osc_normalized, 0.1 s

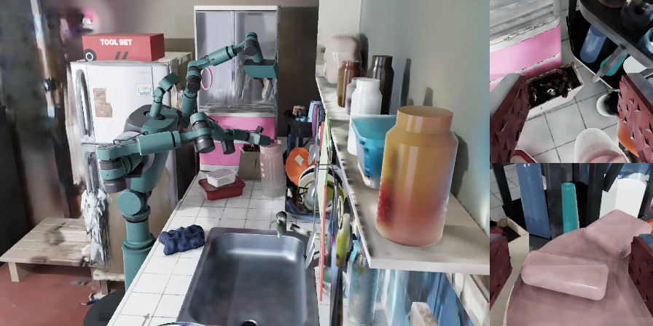R 484 249 373, 60 74 -31, 78 -63 -1, 48. L 472 369 605, 22 53 -82, 94 -34 4, 36. Camera 593 -1711 972, -10 93 -34, 99 11 0

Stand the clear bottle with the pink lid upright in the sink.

[-0.011, -0.001, -0.005, 0.000, -0.003, 0.003, 0.94, 0.000, 0.000, 0.000, 0.000, 0.000, 0.000, 0.16]
